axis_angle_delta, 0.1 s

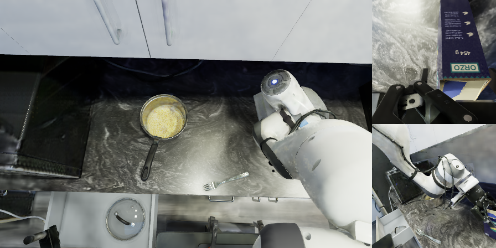R 611 -218 99, 6 -57 -82, 99 10 0, 78. Camera 338 194 842, 30 0 -95, 0 -100 0

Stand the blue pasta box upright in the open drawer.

position: -0.3 0.1 0.1; rotation: 0.98 0.08 0.17 0.5
